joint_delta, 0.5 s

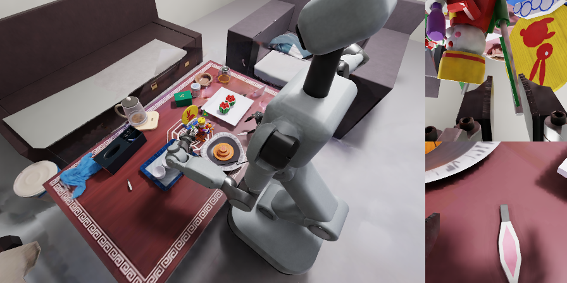R joints -90 14 -8 112 38 12 2, 274 -192 72, 55 56 -62, 72 -69 1, 97. L joints 60 -84 -43 -94 -163 -25 -76, 485 97 157, 46 -79 -41, 79 57 -20, 17. Camera -49 535 1035, 36 -43 -83, -76 -65 0

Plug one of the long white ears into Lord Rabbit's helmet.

R485477494457489551462501 L500500500500500501500501
